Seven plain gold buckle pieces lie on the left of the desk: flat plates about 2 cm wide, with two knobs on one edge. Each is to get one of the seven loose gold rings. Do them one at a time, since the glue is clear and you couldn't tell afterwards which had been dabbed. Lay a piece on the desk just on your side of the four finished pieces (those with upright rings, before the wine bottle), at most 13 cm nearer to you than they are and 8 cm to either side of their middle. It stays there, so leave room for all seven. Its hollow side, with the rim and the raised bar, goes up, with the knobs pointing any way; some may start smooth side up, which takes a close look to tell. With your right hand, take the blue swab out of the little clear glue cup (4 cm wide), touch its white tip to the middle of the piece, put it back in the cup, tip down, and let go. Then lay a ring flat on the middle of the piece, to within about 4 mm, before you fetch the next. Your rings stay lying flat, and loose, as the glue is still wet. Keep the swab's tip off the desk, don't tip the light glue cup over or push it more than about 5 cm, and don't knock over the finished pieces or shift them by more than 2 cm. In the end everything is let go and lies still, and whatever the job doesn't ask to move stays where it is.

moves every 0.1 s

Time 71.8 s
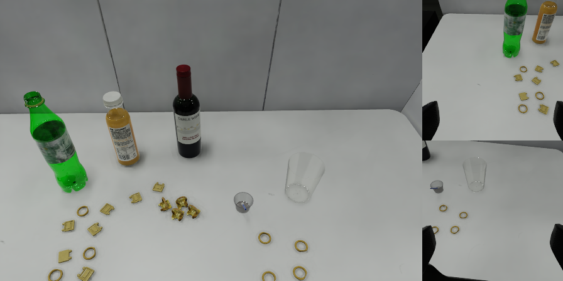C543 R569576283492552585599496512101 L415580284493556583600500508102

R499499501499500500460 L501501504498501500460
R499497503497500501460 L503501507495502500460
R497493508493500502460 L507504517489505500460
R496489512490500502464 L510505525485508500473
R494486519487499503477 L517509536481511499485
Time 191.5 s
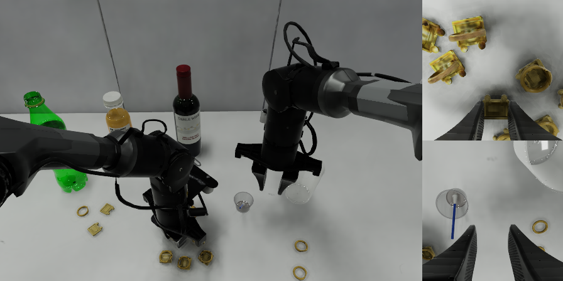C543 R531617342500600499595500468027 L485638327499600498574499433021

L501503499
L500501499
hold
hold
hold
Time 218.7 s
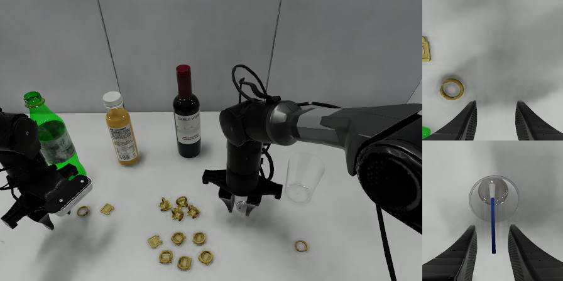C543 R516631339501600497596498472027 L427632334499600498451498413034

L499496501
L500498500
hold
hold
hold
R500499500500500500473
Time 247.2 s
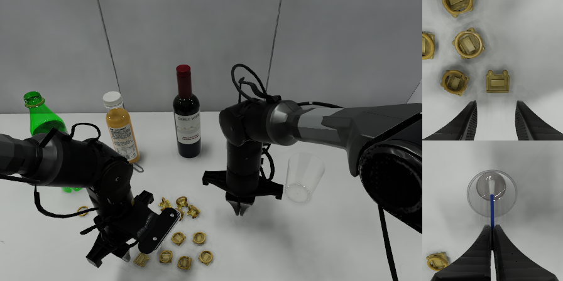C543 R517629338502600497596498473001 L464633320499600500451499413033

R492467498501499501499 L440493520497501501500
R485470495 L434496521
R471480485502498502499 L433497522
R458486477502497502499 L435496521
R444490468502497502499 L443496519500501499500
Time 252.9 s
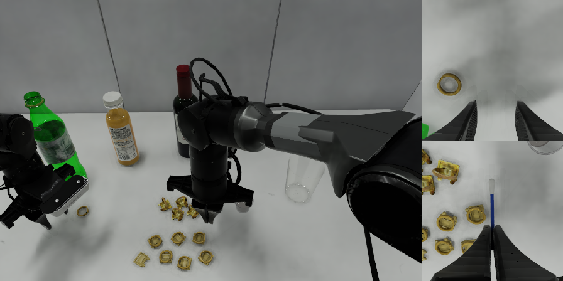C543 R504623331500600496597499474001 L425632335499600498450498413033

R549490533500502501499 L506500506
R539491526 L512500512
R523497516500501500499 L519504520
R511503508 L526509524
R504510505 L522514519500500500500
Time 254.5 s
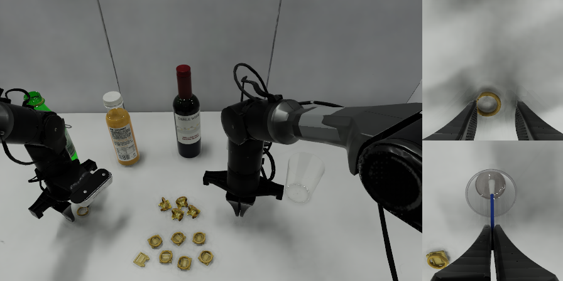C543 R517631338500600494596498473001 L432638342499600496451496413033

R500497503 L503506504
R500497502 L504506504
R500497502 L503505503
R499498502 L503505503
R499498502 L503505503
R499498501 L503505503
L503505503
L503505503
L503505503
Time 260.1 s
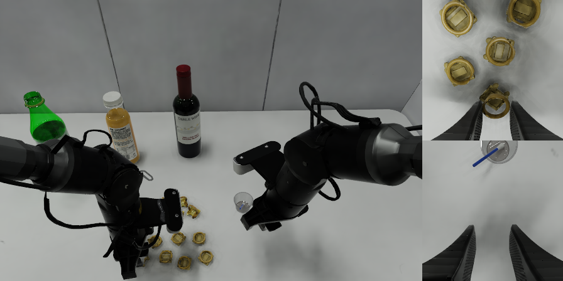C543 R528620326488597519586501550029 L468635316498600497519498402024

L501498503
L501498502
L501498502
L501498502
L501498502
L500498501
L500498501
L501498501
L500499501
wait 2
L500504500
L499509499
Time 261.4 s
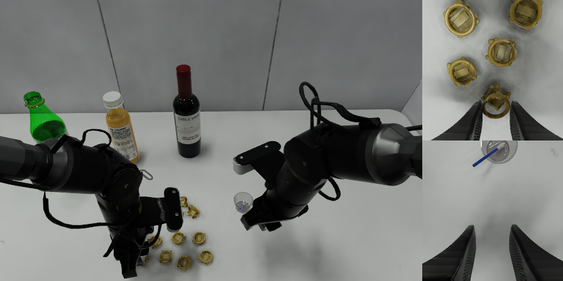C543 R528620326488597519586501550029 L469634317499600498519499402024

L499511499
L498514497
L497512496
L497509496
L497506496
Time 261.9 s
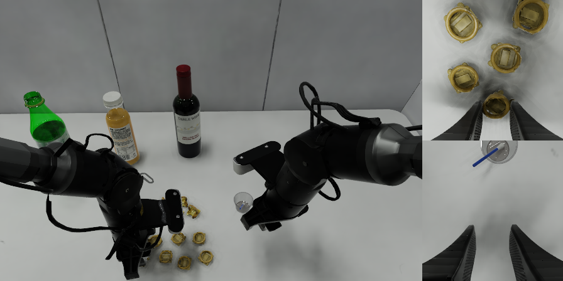C543 R528620326488597519586501550029 L469636317500600500519500402024

L497506496
L497506496
L497506496
L497505496
L498503498
hold
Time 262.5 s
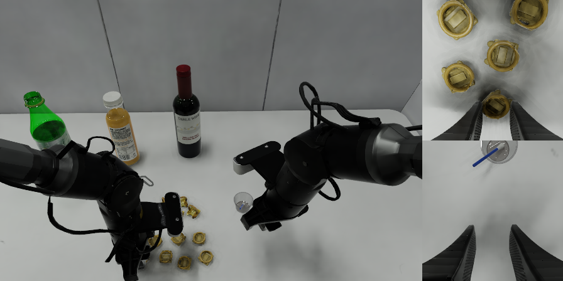C543 R528620326488597519586501550029 L469638316499600499519499402024

hold
hold
L499500499500500500514
L499500499500500500508
L500494499
L500488500
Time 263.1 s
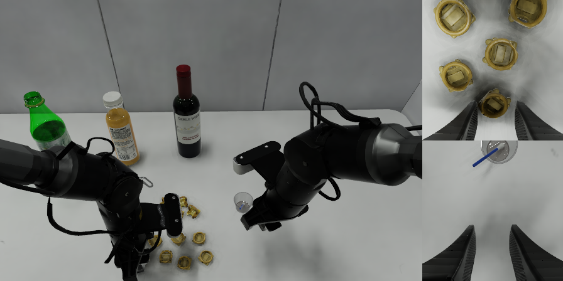C543 R528620326488597519586501550029 L468638316499600498519498402033

L497476501501497499500
L494464501502493499500
L483457500505481495500
L472456499508469492500
L461465498509457490500
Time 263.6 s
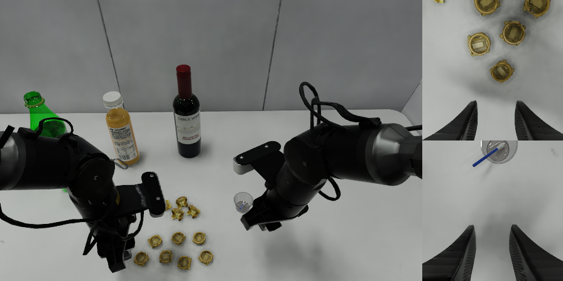C543 R528620326488597519586501550029 L462625316503600505540503408032

L456473498509450489500
L457484500508449489500
L459490502508449489500
L468494502507460490500
L477495503506469492500
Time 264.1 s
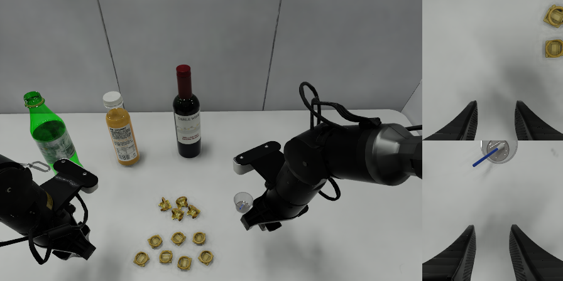C543 R528620326488597519586501550029 L445620314507598518588502452032

L489495503504483495500
L496495504503491497500
L500495504502497498500
L501495503502499498500
L501495503
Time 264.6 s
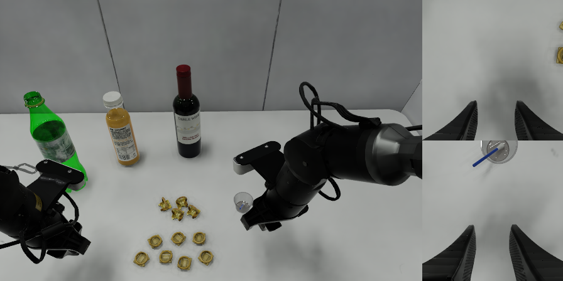C543 R528620326488597519586501550029 L443620315508598520592501462032

L501495503
L501497502
L501498502
hold
hold
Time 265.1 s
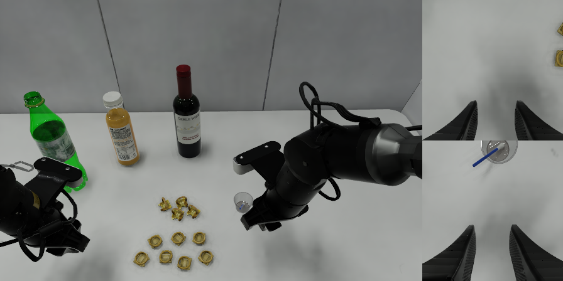C543 R528620326488597519586501550029 L443619315509597521593500462032

hold
hold
hold
hold
hold
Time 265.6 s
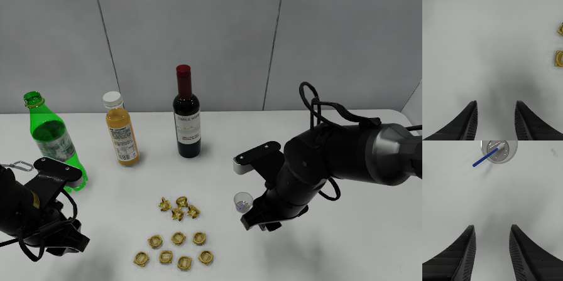C543 R528620326488597519586501550029 L443619315509597521593500462032

hold
hold
hold
hold
hold
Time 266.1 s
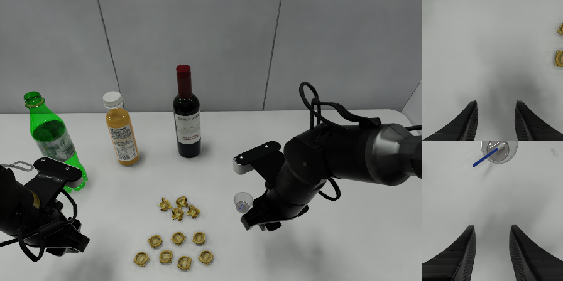C543 R528620326488597519586501550029 L443619315509597521593500462032

hold
hold
hold
hold
hold
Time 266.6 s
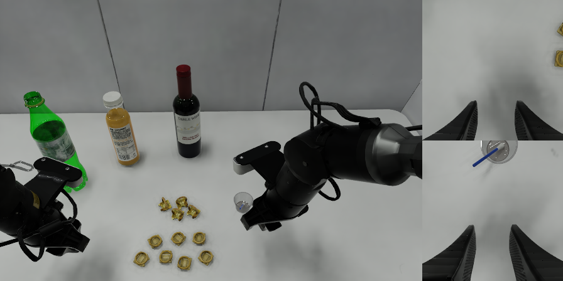C543 R528620326488597519586501550029 L443619315509597521593500462032

done
